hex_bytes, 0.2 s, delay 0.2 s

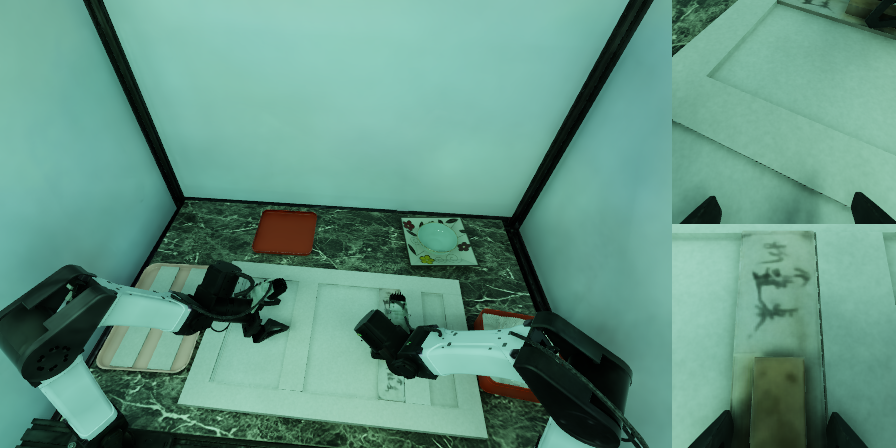R 145 785 382, 8 77 63, 99 0 -12, 56. L -130 764 427, 77 60 24, 34 -6 -94, 79. Camera 817, 1 72 70, 100 -1 0

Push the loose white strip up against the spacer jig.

8008008008008008006917B67FA8176DF84E909269
